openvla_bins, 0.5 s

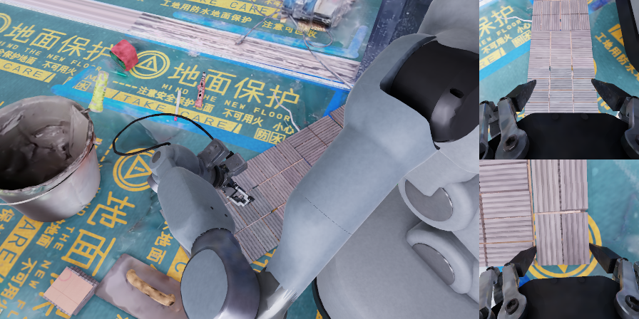R 517 -16 1265, -16 33 93, 83 -47 31, 97. L 10 73 1017, 47 19 86, 57 68 -46, 101. Camera 1054, 0 -56 -83

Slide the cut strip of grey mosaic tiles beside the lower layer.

124 130 124 130 127 127 142 128 128 128 128 128 128 255
